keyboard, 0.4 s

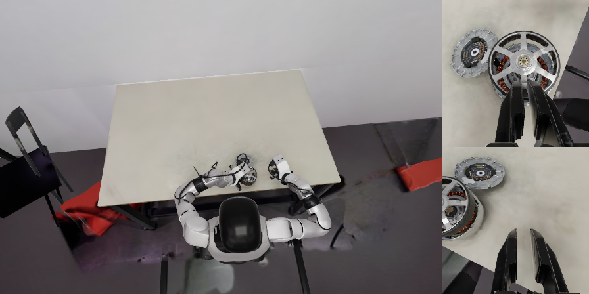R 231 1046 439, -35 69 63, 88 1 48, 16. L 84 1044 407, 56 75 36, 52 2 -86, 7. Camera 1114, -2 88 48, 100 2 0

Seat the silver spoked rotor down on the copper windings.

R> x1 L> x7
